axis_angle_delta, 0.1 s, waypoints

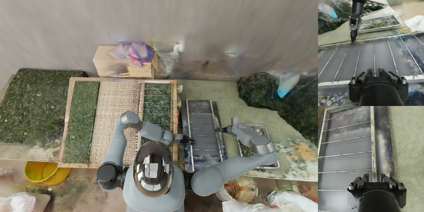R 495 -508 57, 37 23 -90, 0 -97 -25, 31. L 376 -304 57, 12 -83 -54, -99 -5 -14, 19. Camera -128 -16 1388, 54 2 -84, 5 -100 1

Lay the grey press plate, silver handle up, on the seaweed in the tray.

right position: 0.0 0.0 0.0; rotation: 0.46 0.89 0.02 0.1; gripper: 3.2
left position: 0.1 0.2 -0.1; rotation: 0.72 -0.46 0.52 0.5; gripper: 2.0
